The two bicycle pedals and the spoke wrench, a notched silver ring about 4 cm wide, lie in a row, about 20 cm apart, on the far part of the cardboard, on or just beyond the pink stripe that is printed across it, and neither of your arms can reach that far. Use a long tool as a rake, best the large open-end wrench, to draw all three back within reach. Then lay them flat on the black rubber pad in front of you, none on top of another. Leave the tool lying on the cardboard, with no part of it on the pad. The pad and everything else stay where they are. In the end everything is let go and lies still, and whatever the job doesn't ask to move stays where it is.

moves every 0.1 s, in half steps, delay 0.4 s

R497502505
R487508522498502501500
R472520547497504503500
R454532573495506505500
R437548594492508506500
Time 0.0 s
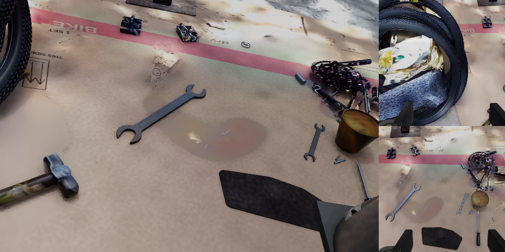C541 R601490404500587549600501499088 L381494410502588548600500496088

R419564610490512508500
R401582623490514508500
R385602629490514508500
R369626629488516507500
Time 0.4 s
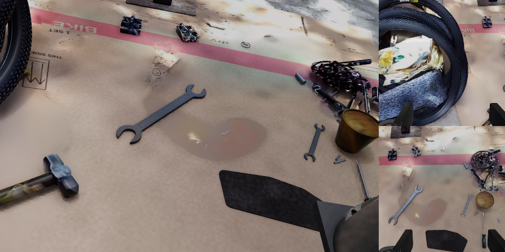C541 R593496416499589546600504495088 L381494410502588547600500496088

R356650624486518509500
R343672615484520507500
R337694599484520507500
R334712578486520505500
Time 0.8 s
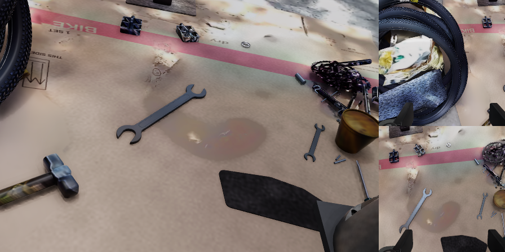C541 R573514439498592540599508486088 L381494410502588547600500496088

R335732556487520503500
R340744532487522501500
R351754506487522501500
R366756483488522499500
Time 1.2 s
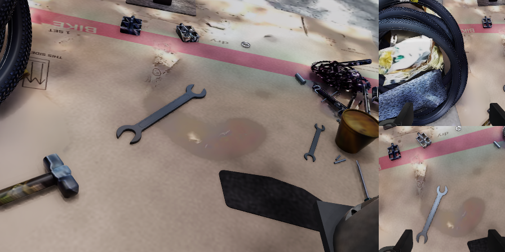C541 R543548458499595531595511472088 L381494410502588547600500496088

R384756462488520499500
R402748446490520498500
R423736433493520496500
R442718425493518496500
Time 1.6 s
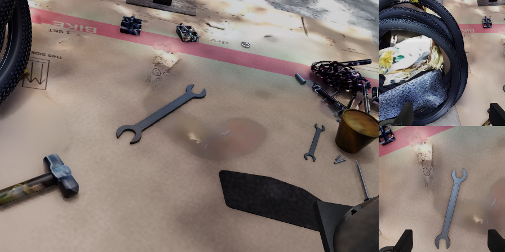C541 R515594460502597524591509459088 L381494410502588547600500496088

R461696423493516496500
R475674424495514497500
R486648429497512495500
R495618441499510496500
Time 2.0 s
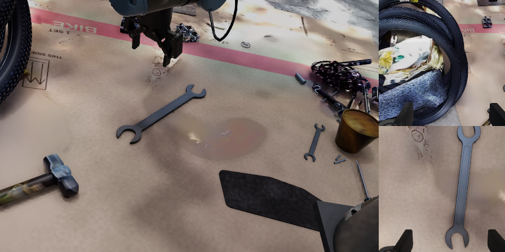C541 R500638449506598518585504447088 L381494410502588547600500496088

R500584455499508498500
R502552474
R501522488
R500506498
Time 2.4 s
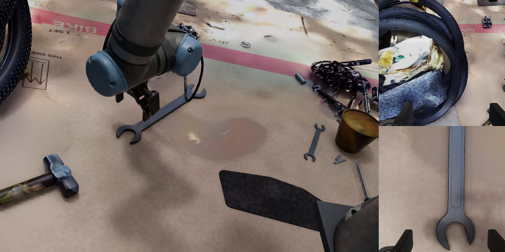C541 R496667436510598514580501440088 L381494410502588547600500496088

hold
hold
hold
R500504502
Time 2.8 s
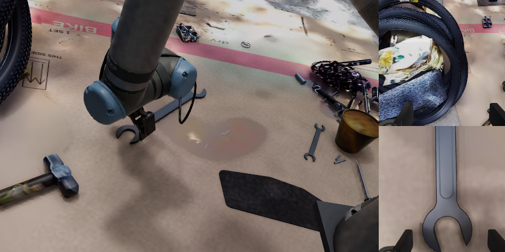C541 R496673433510598514579500439088 L381494410502588547600500496088

R501506504
R503508507
R505508505500498500500
R503508505
R503506503
R503506503
R503506503
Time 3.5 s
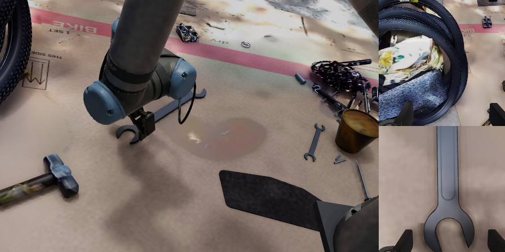C541 R497674434510598514579500439088 L381494410502588547600500496088

R501508502
R501506502
R502506500
R501504502
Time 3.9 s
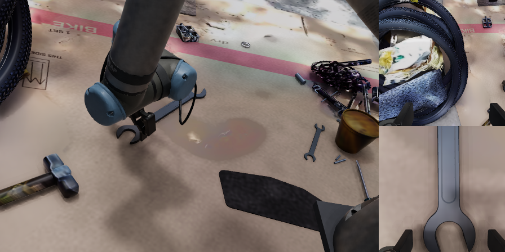C541 R497675434510598514579500439088 L381494410502588547600500496088

R500506500
R502506500500498500500
R502506500
R500506500
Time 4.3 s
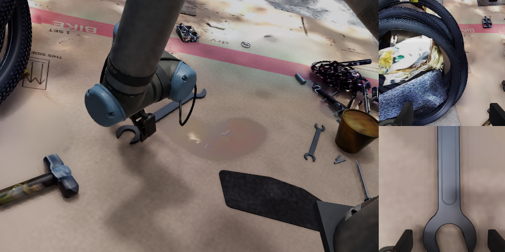C541 R497676435510598514579500439088 L381494410502588547600500496088

R500506500
R500508500
R500504500
hold
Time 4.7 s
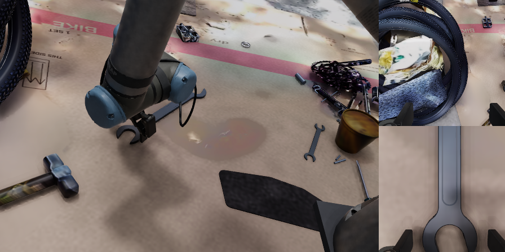C541 R497677435510598514580500440088 L381494410502588547600500496088

hold
hold
hold
R500502500500500500491
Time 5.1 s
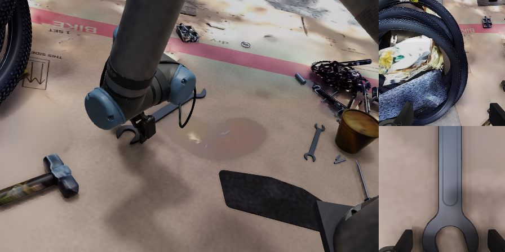C541 R497678435510598514580500440088 L381494410502588547600500496088

R500504500500500500491
R500504500500500500460
R500502500498500500460
R500500500498500500460
R500500500500500500460
R502500500500500500460
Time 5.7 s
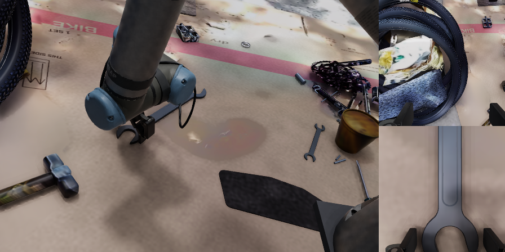C541 R497678435510598514580500440078 L381494410502588547600500496088

R502500500500500500460
hold
hold
hold
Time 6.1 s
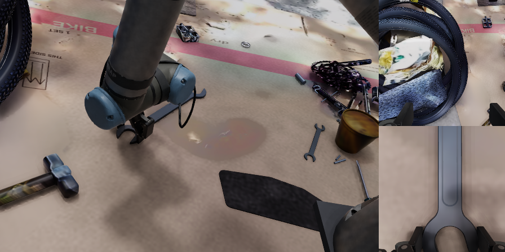C541 R497678435510599514580500440066 L381494410502588547600500496088

hold
R500496500
R500492500
R500492500
R498494501
R498496501
R498496501
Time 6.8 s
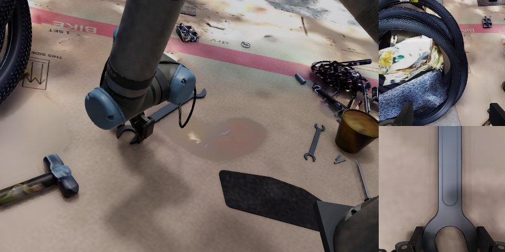C541 R497678434510599513580500440066 L381494410502588547600500496088

hold
hold
hold
R500500510500498502490
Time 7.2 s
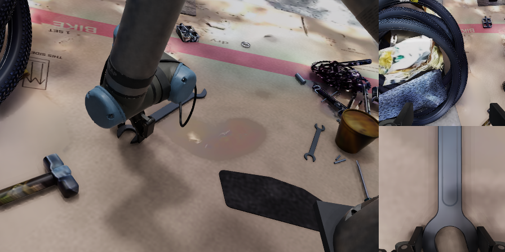C541 R497677435510599513580500440066 L381494410502588547600500496088

R499500522500494502490
R501500531498492500490
R503502530498490500490
R503504530498490500490
R501504529500490500490
R501504529500492498490
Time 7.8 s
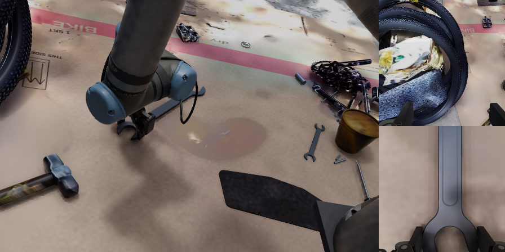C541 R497676438509599514582501442066 L381494410502588547600500496088

R503504530500492498490
R505506530500492500490
R503506530498492500490
R503506530498492500490
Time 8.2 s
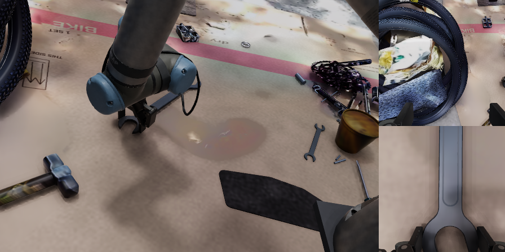C541 R497676444508599514585500447066 L381494410502588547600500496088

R501504529498492500490
R503504530500492500490
R503504530500492500490
R503504530500492500490
